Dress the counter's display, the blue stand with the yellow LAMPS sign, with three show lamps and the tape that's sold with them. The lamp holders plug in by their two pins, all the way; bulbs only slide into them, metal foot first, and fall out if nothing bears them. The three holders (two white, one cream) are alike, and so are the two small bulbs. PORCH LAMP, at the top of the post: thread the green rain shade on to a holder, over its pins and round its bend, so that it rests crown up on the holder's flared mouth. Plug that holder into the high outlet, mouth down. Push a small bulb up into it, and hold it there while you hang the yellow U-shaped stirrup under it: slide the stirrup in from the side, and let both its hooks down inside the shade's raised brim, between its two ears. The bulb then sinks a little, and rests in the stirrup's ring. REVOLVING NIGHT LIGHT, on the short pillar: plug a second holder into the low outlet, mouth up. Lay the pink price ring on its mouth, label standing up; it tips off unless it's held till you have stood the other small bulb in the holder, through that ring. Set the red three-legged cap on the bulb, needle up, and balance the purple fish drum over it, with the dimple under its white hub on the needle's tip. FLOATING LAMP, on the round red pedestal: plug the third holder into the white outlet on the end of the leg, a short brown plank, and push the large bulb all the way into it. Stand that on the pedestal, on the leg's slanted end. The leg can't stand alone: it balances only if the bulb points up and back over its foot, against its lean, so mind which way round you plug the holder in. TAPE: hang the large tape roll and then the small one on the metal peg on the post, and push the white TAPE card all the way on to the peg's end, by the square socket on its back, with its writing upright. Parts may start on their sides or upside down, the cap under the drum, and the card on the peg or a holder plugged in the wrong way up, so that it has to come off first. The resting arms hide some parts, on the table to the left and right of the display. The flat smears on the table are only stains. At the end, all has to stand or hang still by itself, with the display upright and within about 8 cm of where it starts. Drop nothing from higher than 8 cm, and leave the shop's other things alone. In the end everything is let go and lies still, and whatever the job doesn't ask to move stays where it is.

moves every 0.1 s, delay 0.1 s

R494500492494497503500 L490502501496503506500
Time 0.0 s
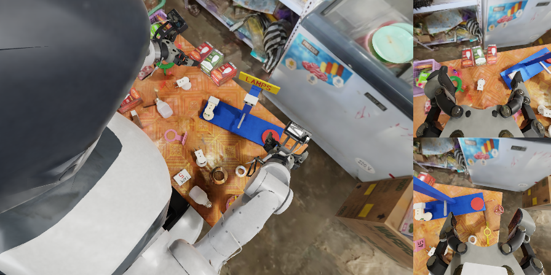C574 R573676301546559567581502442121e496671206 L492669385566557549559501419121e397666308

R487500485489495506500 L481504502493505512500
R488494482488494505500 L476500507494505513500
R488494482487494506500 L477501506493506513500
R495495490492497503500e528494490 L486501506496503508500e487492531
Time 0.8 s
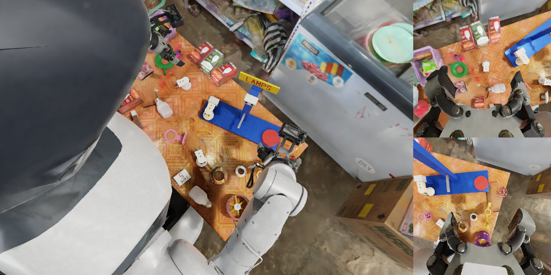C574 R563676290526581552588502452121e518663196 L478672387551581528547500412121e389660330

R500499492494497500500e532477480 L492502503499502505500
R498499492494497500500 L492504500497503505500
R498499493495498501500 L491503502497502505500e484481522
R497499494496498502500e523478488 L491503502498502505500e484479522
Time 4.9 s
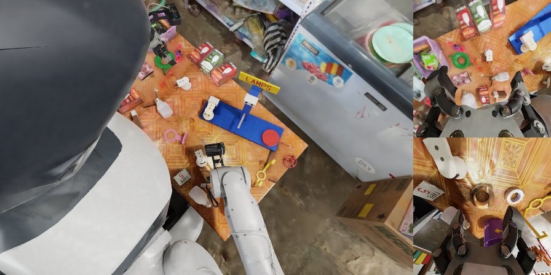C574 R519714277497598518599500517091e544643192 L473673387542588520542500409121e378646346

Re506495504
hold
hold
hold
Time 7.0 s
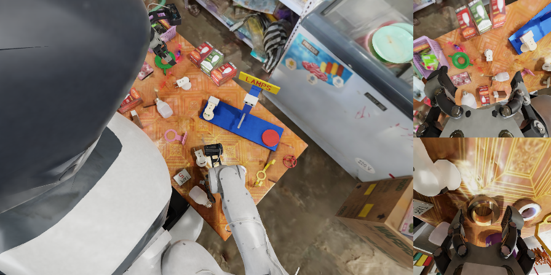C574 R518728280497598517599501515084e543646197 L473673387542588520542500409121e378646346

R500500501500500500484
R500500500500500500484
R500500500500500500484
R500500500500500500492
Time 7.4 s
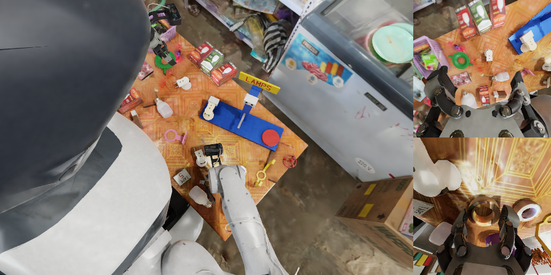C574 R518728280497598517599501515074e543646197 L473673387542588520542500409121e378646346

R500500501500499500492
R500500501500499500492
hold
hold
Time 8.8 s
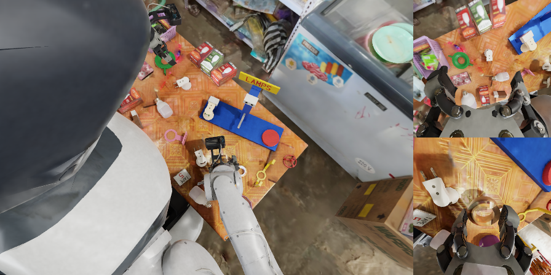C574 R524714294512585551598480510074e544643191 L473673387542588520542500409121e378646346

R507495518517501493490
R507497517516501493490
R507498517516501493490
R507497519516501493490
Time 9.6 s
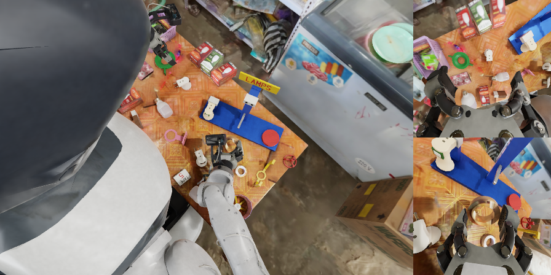C574 R532709312529545584591459491074e538649190 L473673387542588520542500409121e378646346

R505499515513501495490
R504498513510501496490
R502499507505500498490
R501498506505500498490
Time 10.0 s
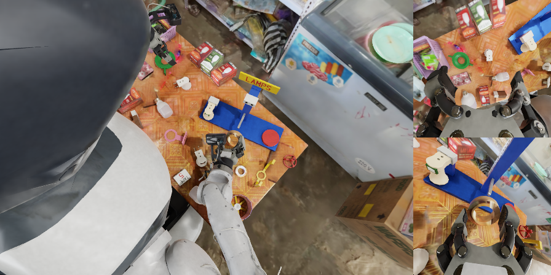C574 R533708316532534589588456485074e535652192 L473673387542588520542500409121e378646346

R502498507506500498490
R502499507506500498490
R502498506505501498490
R502499506505501498490e489509502
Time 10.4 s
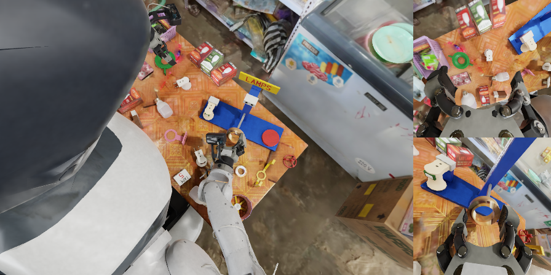C574 R535707319533524591587454481074e532655194 L473673387542588520542500409121e378646346

R501498507505500498490e488509502
R501500504504501499490
hold
hold
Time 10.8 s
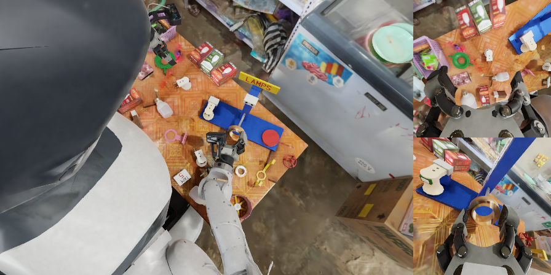C574 R535707320534520592586453478074e530657195 L473673387542588520542500409121e378646346

hold
hold
R503499507
R507500514501499500490
R510499518
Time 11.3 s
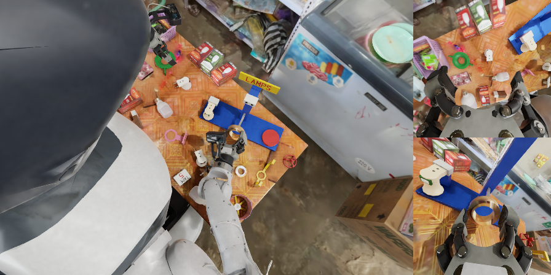C574 R536707323533519592586454479073e530658197 L473673387542588520542500409121e378646346

R510499519
R509499519
R509500517
R507500512
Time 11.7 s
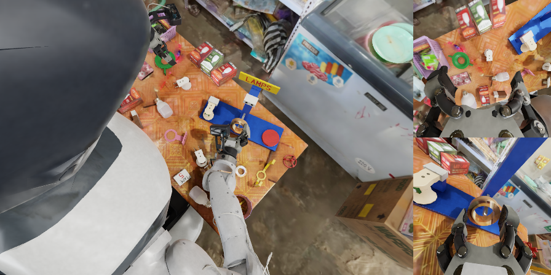C574 R539707329533519592586453479073e530659201 L473673387542588520542500409121e378646346

R505500510
R504501509
R504501509
R504501508
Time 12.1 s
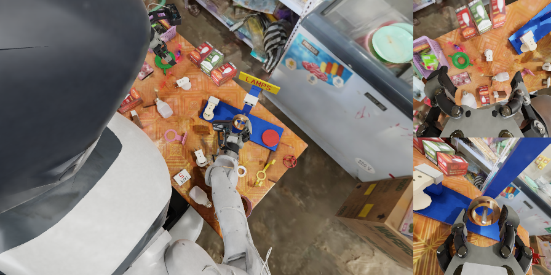C574 R541708333533519592586453479073e530660204 L473673387542588520542500409121e378646346

R504501507
R503502506
R503503506
R502502504500500500516
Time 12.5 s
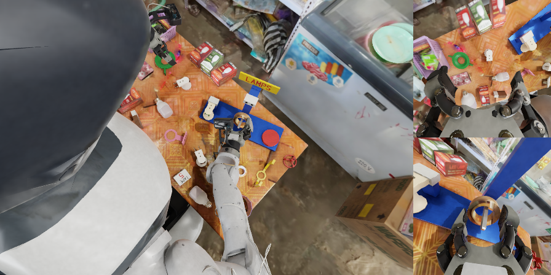C574 R542709335533519592586453479075e529661207 L473673387542588520542500409121e378646346

R501500502501500500516
R500499500501500500512
R501501500
hold
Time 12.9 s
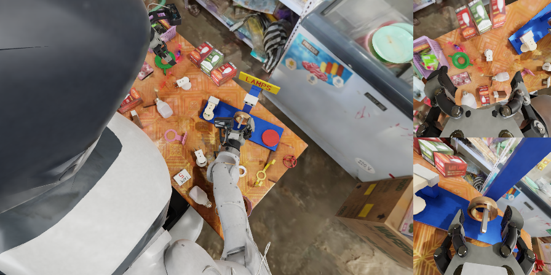C574 R542709336533518593586453478088e529661207 L473673387542588520542500409121e378646346

hold
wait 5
R495497488
R491495476
R489496468
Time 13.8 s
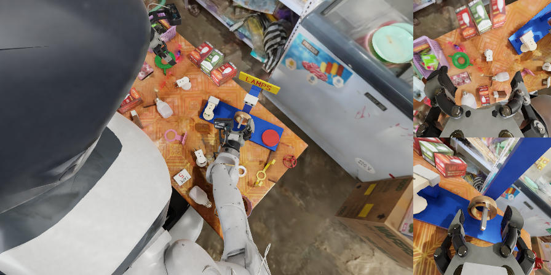C574 R541707332534517593586454477088e530660204 L473673387542588520542500409121e378646346

R488497467
R490498470496499501492
R492500473492499502492
R497500478488500503484
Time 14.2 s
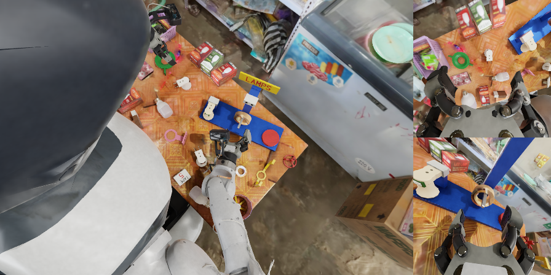C574 R538706320533523592587454480082e532655195 L473673387542588520542500409121e378646346

R498501481486500504487
R501500484484500504492
R502500485483500504500
R503498486484500504500
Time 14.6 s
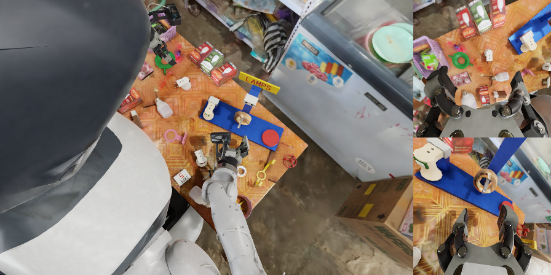C574 R537709313531547583590457490069e537650190 L473673387542588520542500409121e378646346

R503499486484500505500
R504499486483500505500
R505498487483500504500
R505497488484501504500e505498505
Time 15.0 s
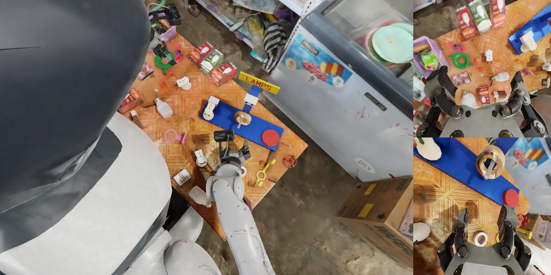C574 R538710305526571565593464502069e541646191 L473673387542588520542500409121e378646346

R504498488484501504500e504500507
R502498488484501505500
R503498489484500505500
R504498490484500504500
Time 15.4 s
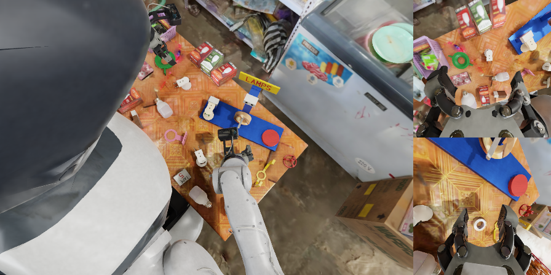C574 R538711299521586547596472509069e543645195 L473673387542588520542500409121e378646346

R505499489484501504500
R504500489484501505500
R504500489484500504500
R504500489483500504500
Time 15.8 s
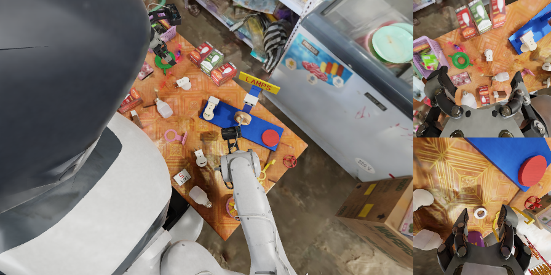C574 R539712292514597521597483515069e546645203 L473673387542588520542500409121e378646346

R504500488483501505500
R504500490485501504500e518484526
R504500492487501503500e525472525
R508499492489500501500
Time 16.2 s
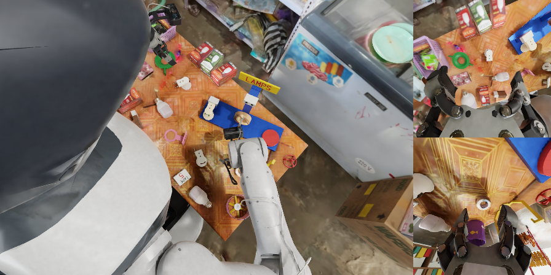C574 R538713288506600501599494516069e550643210 L473673387542588520542500409121e378646346

R508499496494500499500
R504500496495500500500
R502501493492500502500e511481515
R504500493491500502500e512478518
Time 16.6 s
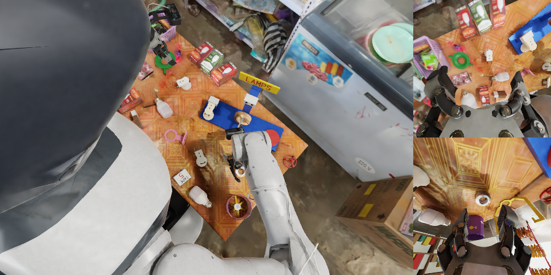C574 R539713285503600491599498516069e555636217 L473673387542588520542500409121e378646346

R506499495492500501500
R504499496495500500500
R502500498e504490507
Re503492504
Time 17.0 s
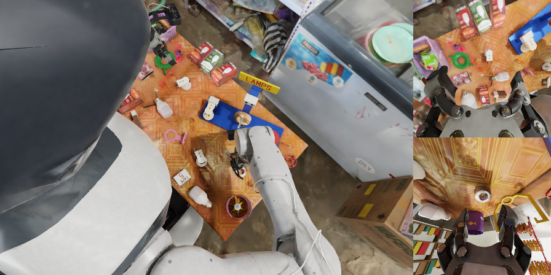C574 R540713284502599484599501516069e558631221 L473673387542588520542500409121e378646346

R503499500
hold
hold
hold
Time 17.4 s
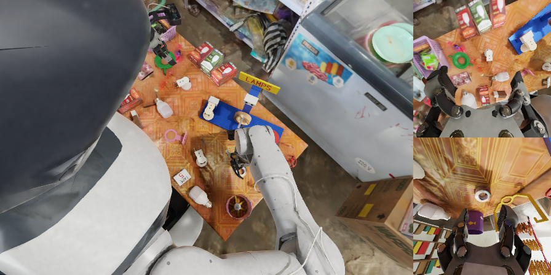C574 R541713284502599484599500516069e558630222 L473673387542588520542500409121e378646346

hold
R497499500499507503492
R493498501498515506492
R493497502498518507495
R493497502498518508500e503492503
R493497502498518508500e505489503
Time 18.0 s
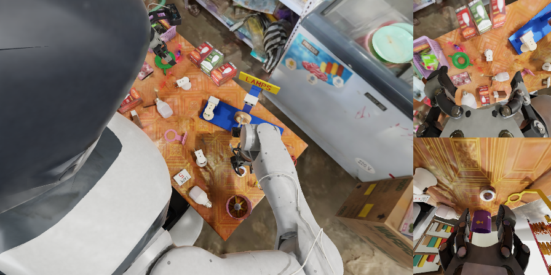C574 R537712285487597482599512492062e558630222 L473673387542588520542500409121e378646346

R498496502498518506500
R495497502498518506500
R493498503498518506500
R490500503497518507500e502496500
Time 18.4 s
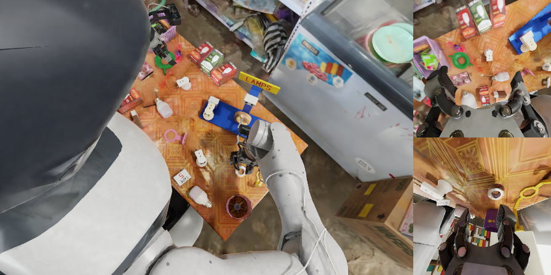C574 R534710286474595484592520467062e559628222 L473673387542588520542500409121e378646346

R490500503497518507500e502494500
R491501503496518505500
R488501505496518506500
R484503506496518507500
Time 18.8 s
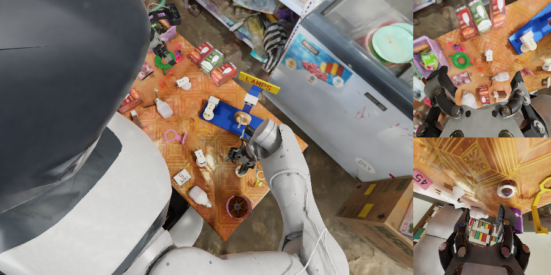C574 R529710288461591488577526442062e559628221 L473673387542588520542500409121e378646346

R482504506496518506500
R481505506495516505500e498505501
R482504505496513505500e499503503
R487504504497510503500
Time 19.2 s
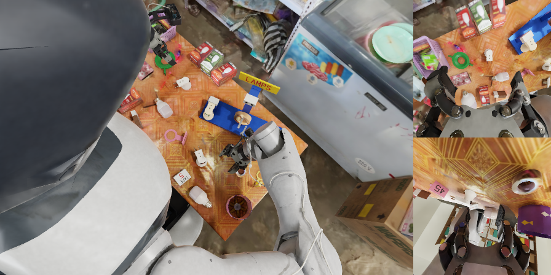C574 R522712291451587493559528424062e558631221 L473673387542588520542500409121e378646346

R493502502498505502500
R493502502498504502500
R493501503498506502500
R492502503499506502500
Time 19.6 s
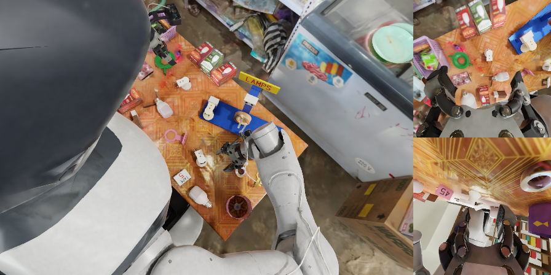C574 R519712292448586495552526419062e557633221 L473673387542588520542500409121e378646346

R492502502499505502500
R492501502498505502500e500500500
R492501502498505502500e501499501
R495501501499503501500
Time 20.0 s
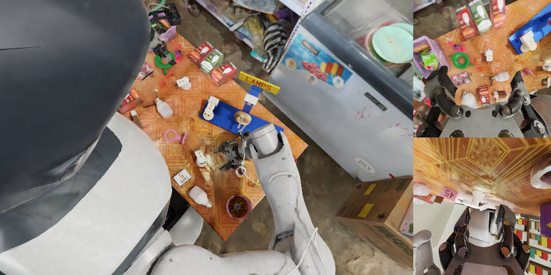C574 R516713293446584497544526414062e556634221 L473673387542588520542500409121e378646346

R498501500
hold
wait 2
R513500496499494496507
R526501492498487491507
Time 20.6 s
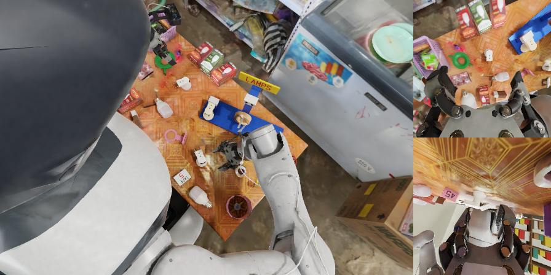C574 R517713292447584495547525415063e557632222 L473673387542588520542500409121e378646346

R535500492497484489505
R534499492497484489500
R522499496499491493500
R518499496499492494500
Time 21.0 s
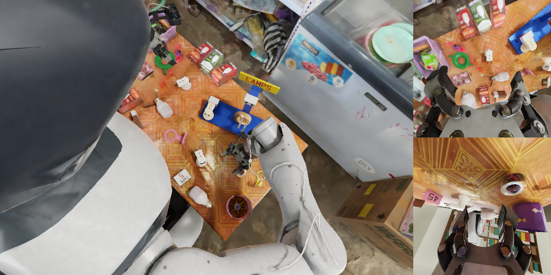C574 R529713289461590484565515425068e559626228 L473673387542588520542500409121e378646346

R520501493498490493500e505481512
R521500495498491493500e505479514
R515499497499495495500
R512499498499495496500
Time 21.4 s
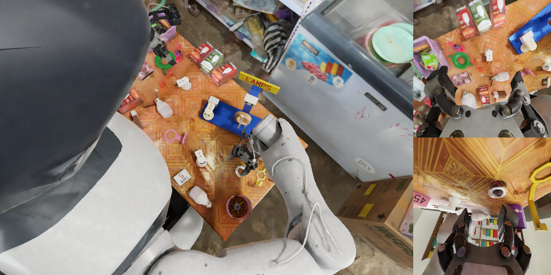C574 R535714287470593478574508433068e561620231 L473673387542588520542500409121e378646346

R511500497499494496500
R510500497499495497500
R509500498499496498500
R509500498499497497500e501487508
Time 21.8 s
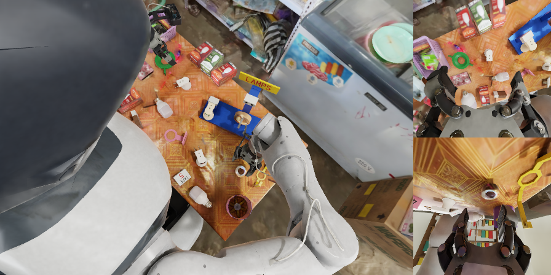C574 R539714286475593475578504438068e561618233 L473673387542588520542500409121e378646346

R508499498499497497500e502486509
R509499498499496497500
R508499499500496497500
R505500499
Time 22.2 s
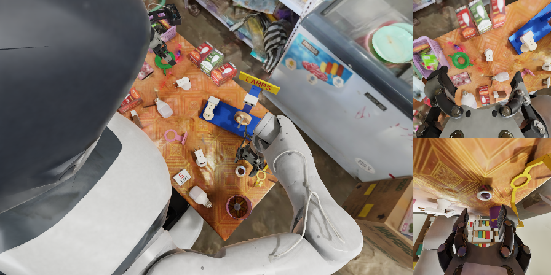C574 R542714285480594473581501442068e561615235 L473673387542588520542500409121e378646346

hold
hold
hold
R498511497
R496519495500498500500
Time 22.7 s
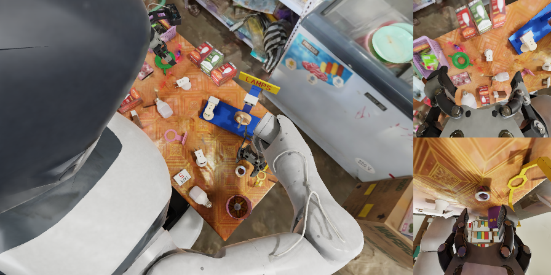C574 R542716285481594473582500443068e561616235 L473673387542588520542500409121e378646346

R495518494
R496515495
R498514496
R498513496
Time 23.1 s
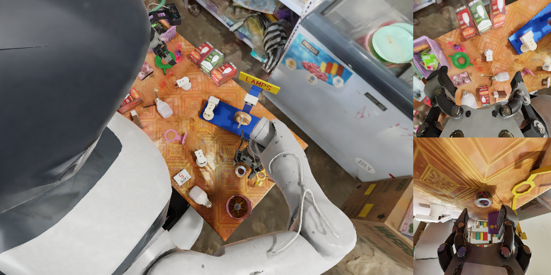C574 R541722283481594473583500444068e560618236 L473673387542588520542500409121e378646346

R498509497
R498507498
R499507498e499501504
R499508497
